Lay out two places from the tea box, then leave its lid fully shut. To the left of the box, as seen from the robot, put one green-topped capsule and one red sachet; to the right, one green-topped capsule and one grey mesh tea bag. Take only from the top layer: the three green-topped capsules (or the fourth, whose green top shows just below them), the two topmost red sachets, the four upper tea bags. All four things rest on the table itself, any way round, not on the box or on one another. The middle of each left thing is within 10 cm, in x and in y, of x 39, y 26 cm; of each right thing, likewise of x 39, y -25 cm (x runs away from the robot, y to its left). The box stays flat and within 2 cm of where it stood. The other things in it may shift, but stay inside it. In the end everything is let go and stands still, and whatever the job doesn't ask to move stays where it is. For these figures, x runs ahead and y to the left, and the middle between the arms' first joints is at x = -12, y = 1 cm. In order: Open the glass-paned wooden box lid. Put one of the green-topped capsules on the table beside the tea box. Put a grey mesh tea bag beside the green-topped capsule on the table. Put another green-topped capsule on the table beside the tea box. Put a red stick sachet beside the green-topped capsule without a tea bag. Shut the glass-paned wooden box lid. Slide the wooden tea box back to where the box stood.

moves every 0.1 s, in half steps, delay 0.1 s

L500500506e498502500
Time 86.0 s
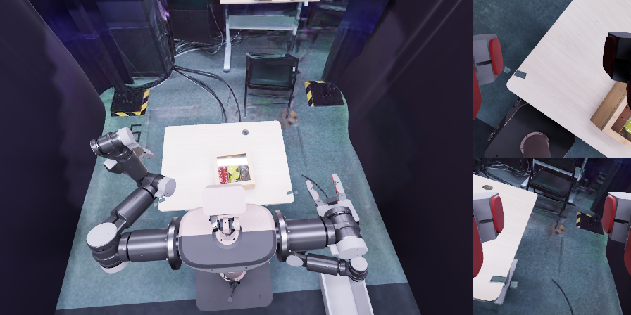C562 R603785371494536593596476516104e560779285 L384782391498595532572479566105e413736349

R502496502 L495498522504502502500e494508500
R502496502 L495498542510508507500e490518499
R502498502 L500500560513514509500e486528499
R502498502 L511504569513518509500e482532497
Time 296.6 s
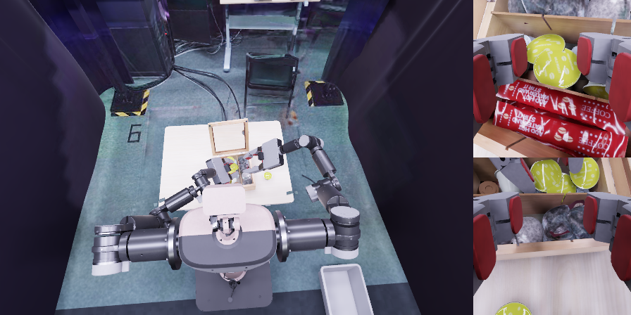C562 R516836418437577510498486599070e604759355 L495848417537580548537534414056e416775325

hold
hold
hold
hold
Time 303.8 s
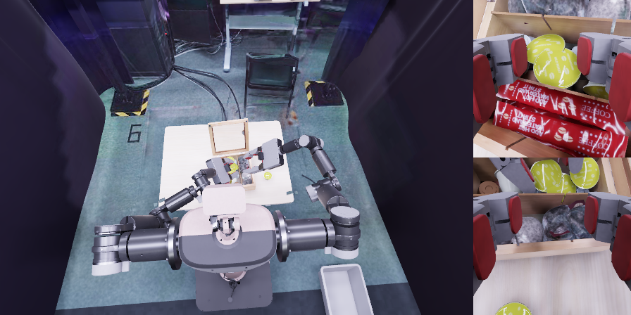C562 R516836418437577510498486599070e604759355 L495848417537580548537534414056e416775325

hold
hold
hold
hold
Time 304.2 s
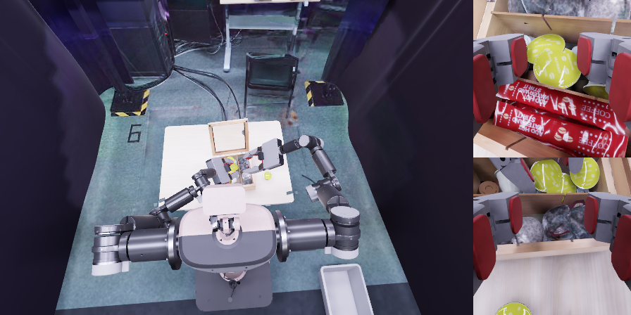C562 R516836418437577510498486599069e604759355 L495848417537580548537534414056e416775325

hold
hold
L502502500
L502506498
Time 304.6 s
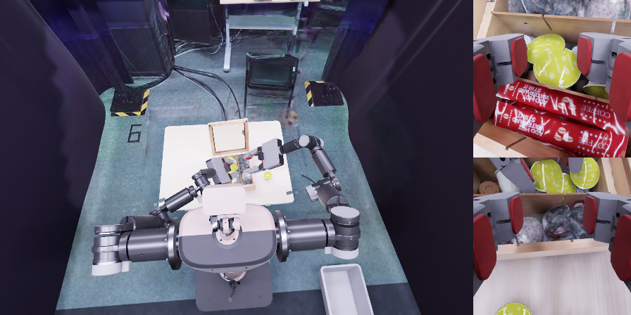C562 R516836418437577510498486599068e604759355 L495848417537580548537534414056e416775325

L502508496
L502510496
L502510496
L502510496
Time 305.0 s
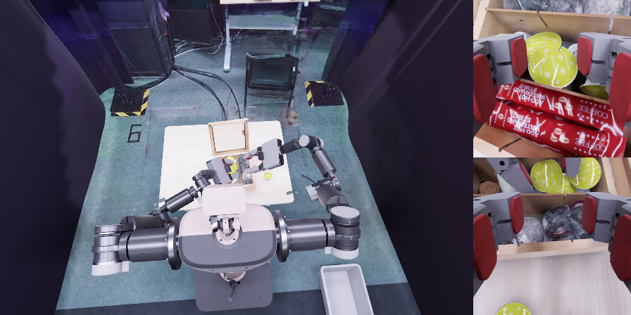C562 R516836418437577510498486599069e604759355 L495850417537580547537534414056e416776325

L502508496
L502508496
L502506498
hold
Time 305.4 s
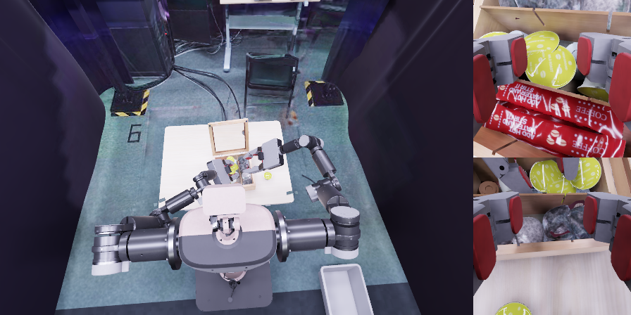C562 R516836418437577510498486599070e604759355 L496851417537580548537534414056e416776324

hold
hold
hold
hold
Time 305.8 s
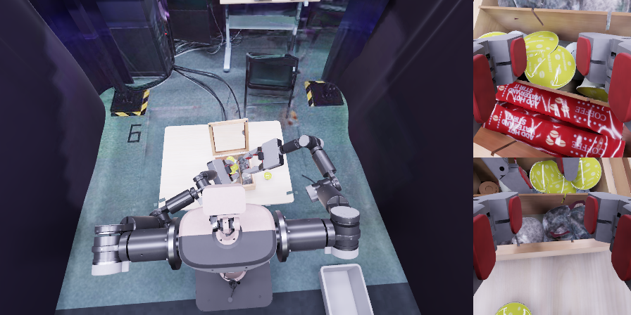C562 R516836418437577510498486599070e604759355 L496851417537580548537534414055e417776324

hold
hold
hold
hold
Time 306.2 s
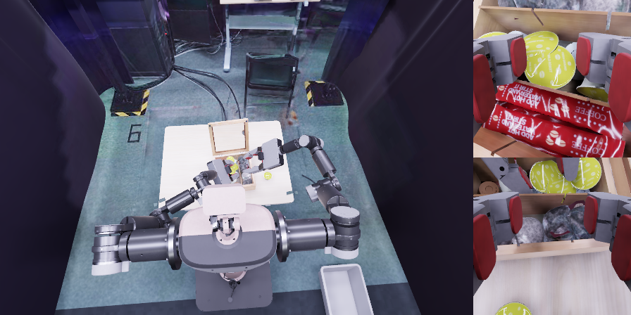C562 R516836418437577510498486599069e604759355 L496851417537580548537534414055e417776324

hold
hold
hold
hold
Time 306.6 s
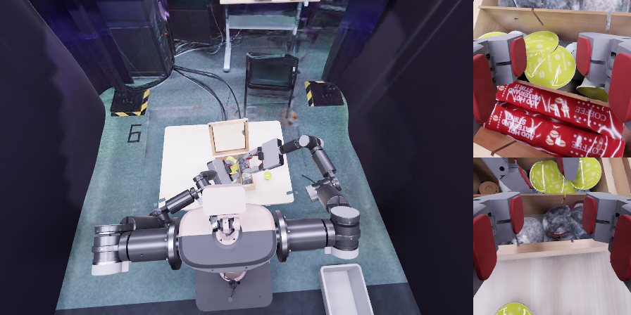C562 R516836418437577510498486599068e604759355 L496851417537580548537534414055e417776324

hold
hold
hold
hold
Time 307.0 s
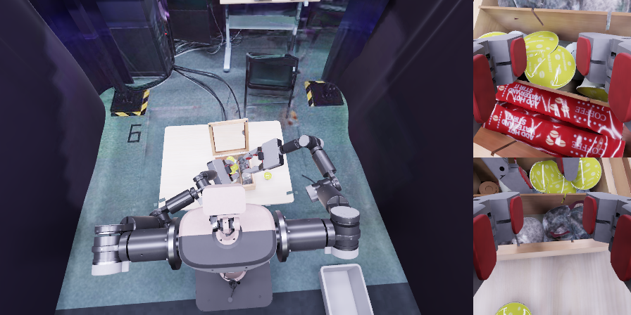C562 R516836418437577510498486599069e604759355 L496851417537580548537534414055e417776324

hold
hold
hold
hold
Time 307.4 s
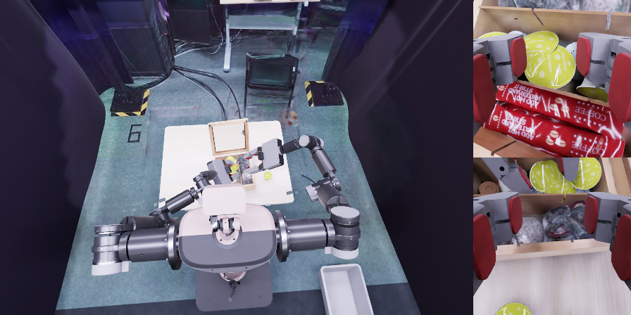C562 R516836418437577510498486599070e604759355 L496851417537580548537534414055e417776324

hold
hold
hold
hold
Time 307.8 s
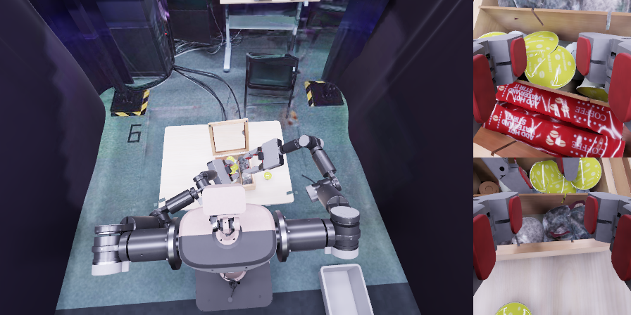C562 R516836418437577510498486599068e604759355 L496851417537580548537534414055e417776324

hold
hold
hold
hold
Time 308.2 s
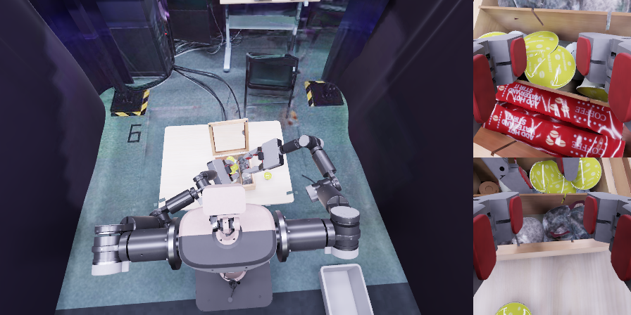C562 R516836418437577510498486599068e604759355 L496851417537580548537534414055e417776324

hold
hold
hold
hold
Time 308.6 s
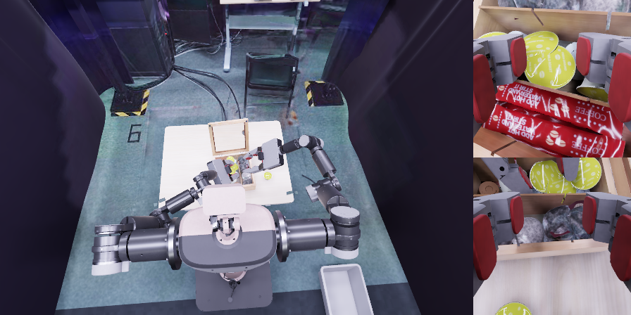C562 R516836418437577510498486599068e604759355 L496851417537580548537534414055e417776324

hold
hold
hold
hold
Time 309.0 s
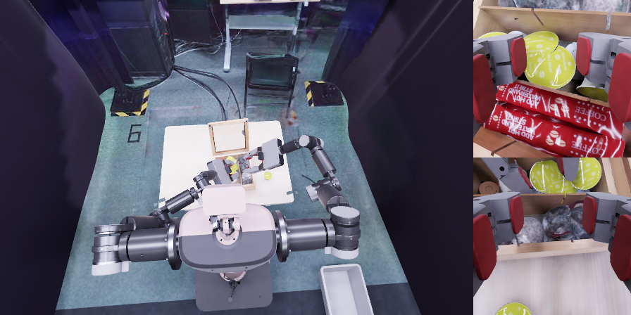C562 R516836418437577510498486599069e604759355 L496851417537580548537534414055e417776324

hold
hold
hold
hold
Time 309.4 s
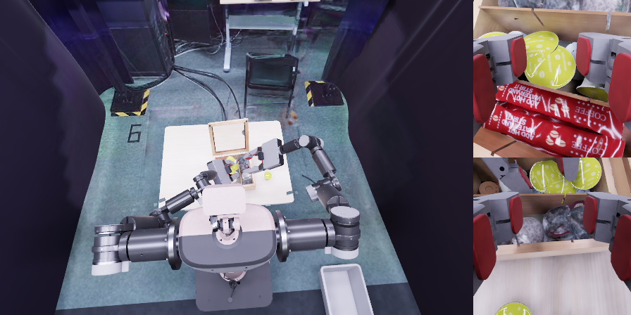C562 R516836418437577510498486599070e604759355 L496851417537580548537534414055e417776324

hold
hold
hold
hold
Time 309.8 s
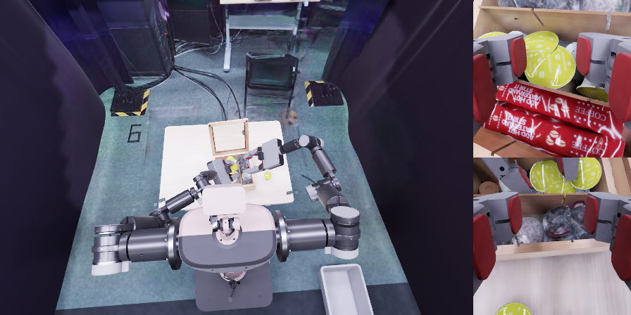C562 R516836418437577510498486599070e604759355 L496851417537580548537534414055e417776324

hold
hold
hold
hold
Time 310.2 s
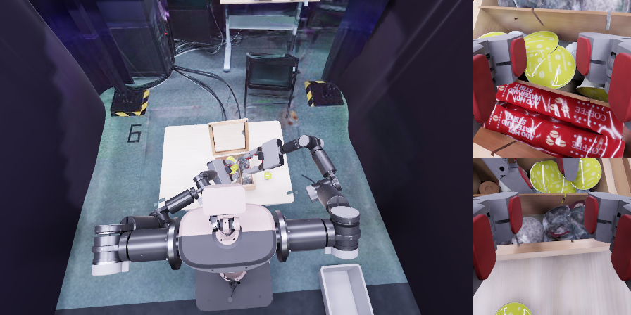C562 R516836418437577510498486599069e604759355 L496851417537580548537534414055e417776324

hold
hold
hold
hold
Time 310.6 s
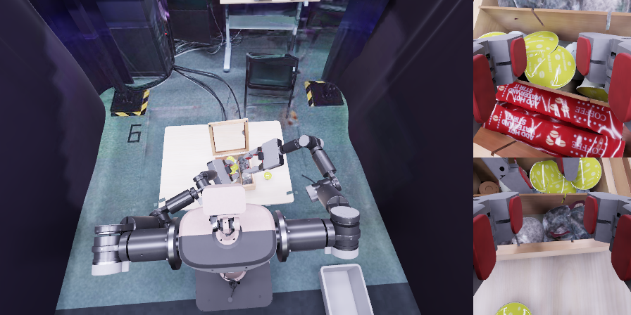C562 R516836418437577510498486599068e604759355 L496851417537580548537534414055e417776324

hold
hold
hold
hold
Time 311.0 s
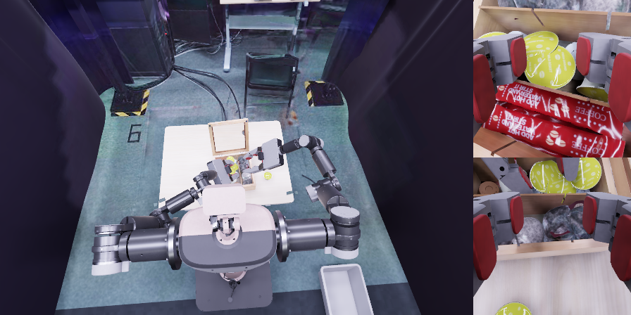C562 R516836418437577510498486599068e604759355 L496851417537580548537534414055e417776324

hold
hold
hold
hold
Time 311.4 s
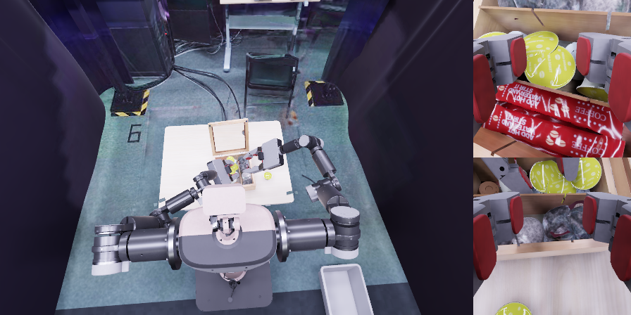C562 R516836418437577510498486599069e604759355 L496851417537580548537534414055e417776324

hold
hold
hold
hold
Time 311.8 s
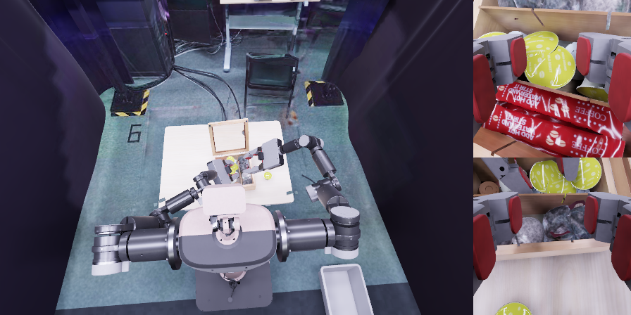C562 R516836418437577510498486599070e604759355 L496851417537580548537534414055e417776324

hold
hold
hold
hold
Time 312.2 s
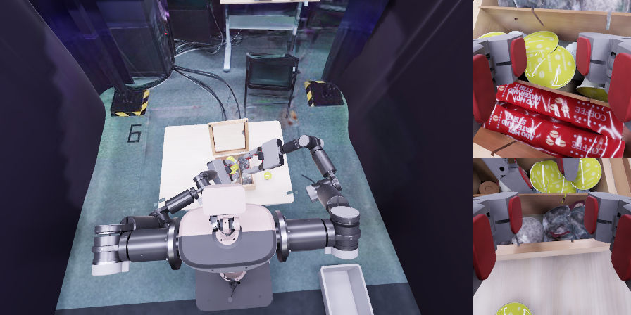C562 R516836418437577510498486599069e604759355 L496851417537580548537534414055e417776324

hold
hold
hold
hold
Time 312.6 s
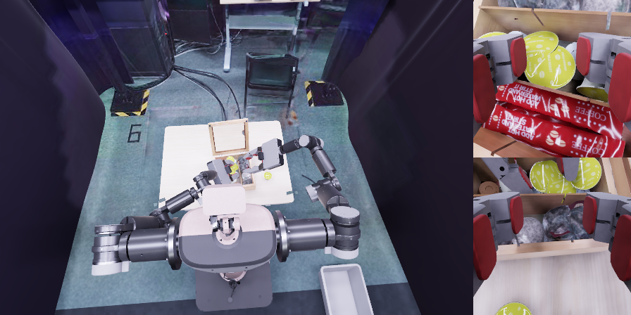C562 R516836418437577510498486599068e604759355 L496851417537580548537534414055e417776324

hold
hold
hold
hold
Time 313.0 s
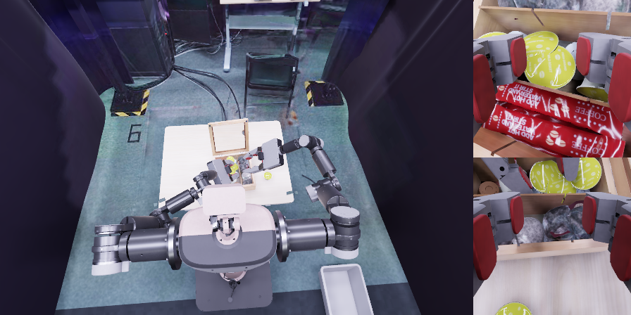C562 R516836418437577510498486599069e604759355 L496851417537580548537534414055e417776324

hold
hold
hold
hold
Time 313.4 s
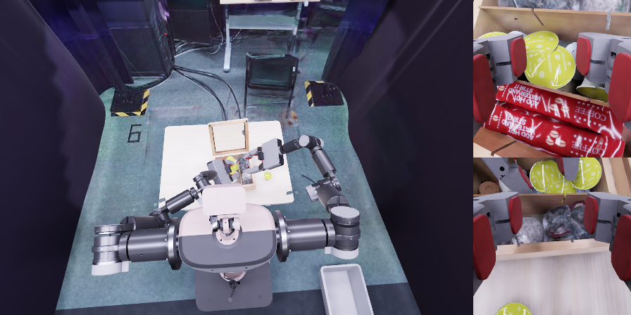C562 R516836418437577510498486599070e604759355 L496851417537580548537534414055e417776324

hold
hold
hold
hold
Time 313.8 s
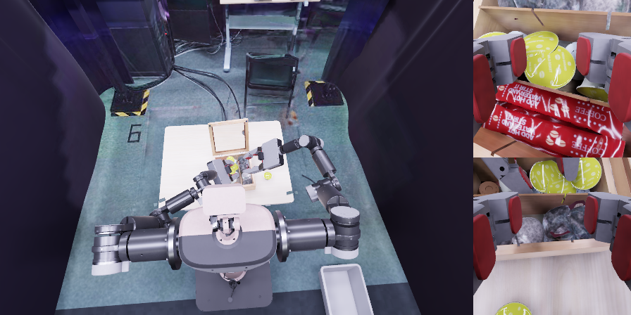C562 R516836418437577510498486599070e604759355 L496851417537580548537534414055e417776324

hold
hold
hold
hold
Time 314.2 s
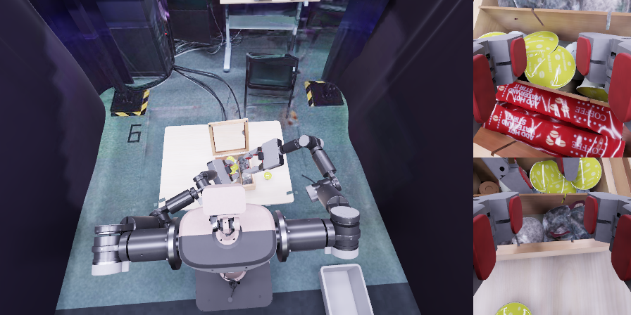C562 R516836418437577510498486599068e604759355 L496851417537580548537534414055e417776324

hold
hold
hold
hold
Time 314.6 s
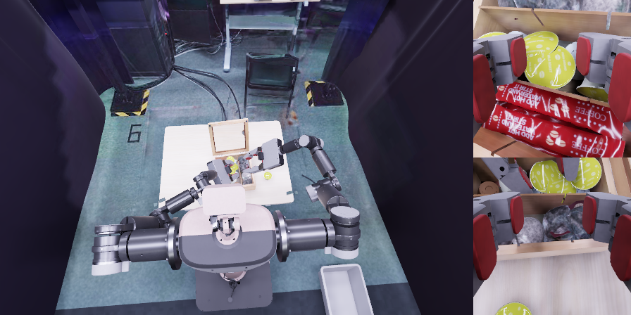C562 R516836418437577510498486599070e604759355 L496851417537580548537534414055e417776324

hold
hold
hold
L500504500
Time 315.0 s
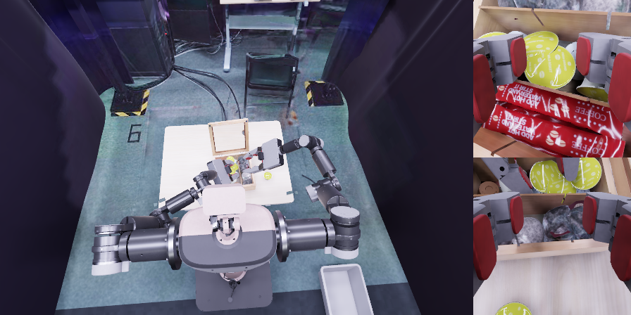C562 R516836418437577510498486599069e604759355 L496851417537580548537534414055e417776324

L502508500
L500506500
hold
hold
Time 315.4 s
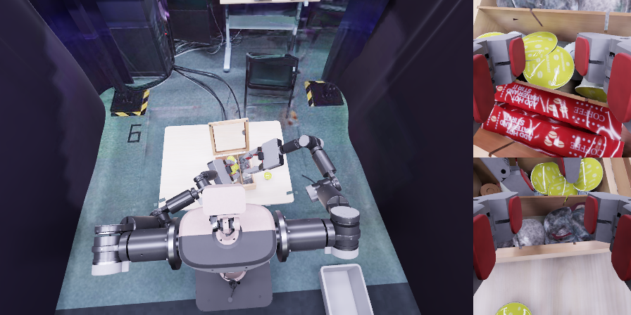C562 R516836418437577510498486599071e604759355 L497852417537579548538534414055e417776324

hold
hold
hold
hold
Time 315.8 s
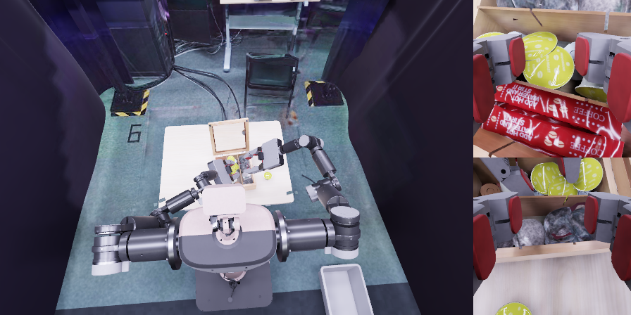C562 R516836418437577510498486599069e604759355 L497852417537579548538534414055e417776324

hold
hold
hold
hold
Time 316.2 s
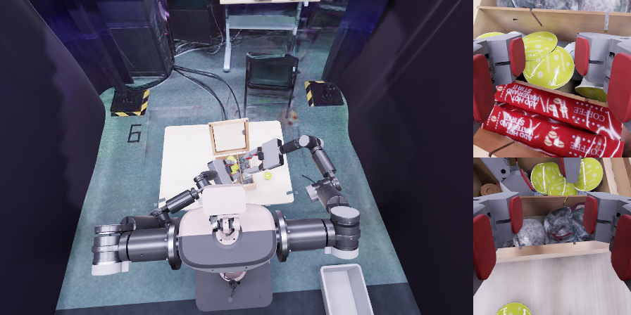C562 R516836418437577510498486599068e604759355 L497852417537579548538534414055e417776324

hold
hold
hold
hold
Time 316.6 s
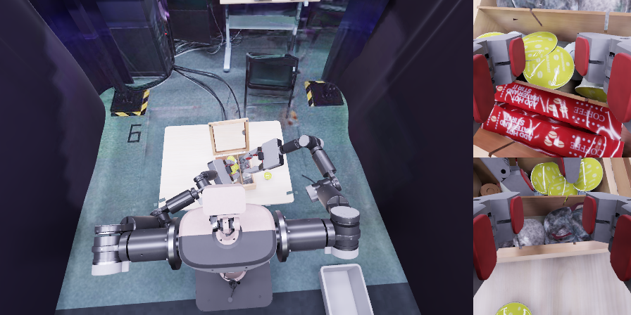C562 R516836418437577510498486599068e604759355 L497852417537579548538534414055e417776324

hold
hold
hold
hold
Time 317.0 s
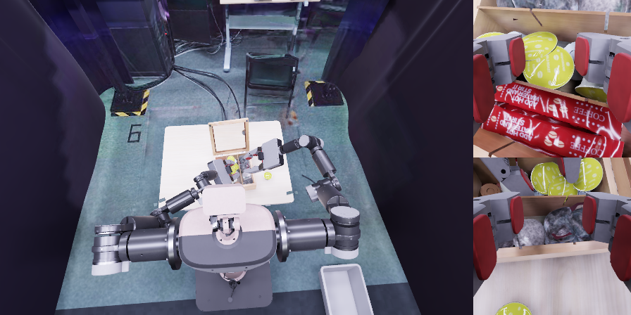C562 R516836418437577510498486599069e604759355 L497852417537579548538534414055e417776324

hold
hold
hold
hold
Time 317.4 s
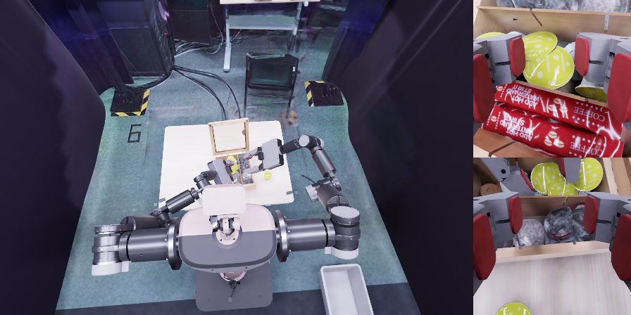C562 R516836418437577510498486599070e604759355 L497852417537579548538534414055e417776324

hold
hold
hold
hold
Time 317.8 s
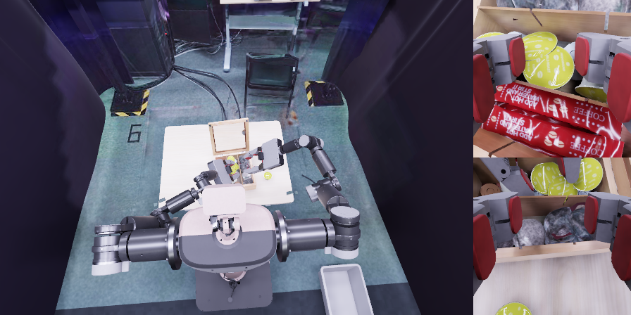C562 R516836418437577510498486599070e604759355 L497852417537579548538534414055e417776324

hold
hold
hold
L500502498500500500493
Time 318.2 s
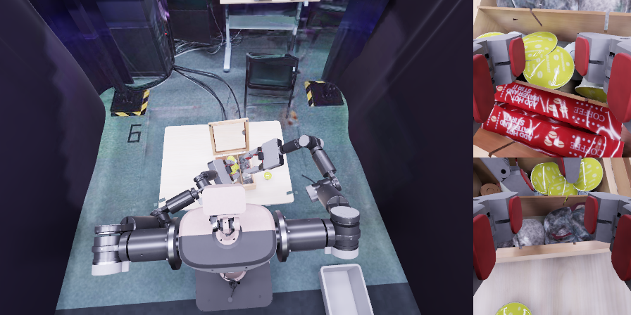C562 R516836418437577510498486599069e604759355 L497852417537579548538534414055e417776324

L500502498500500500493
L500502500500500500506
hold
hold
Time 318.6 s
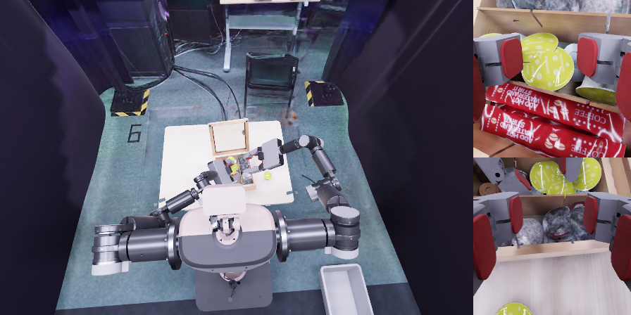C562 R516836418437577510498486599068e604759355 L497852417537579548538534414048e417776324

hold
hold
hold
hold
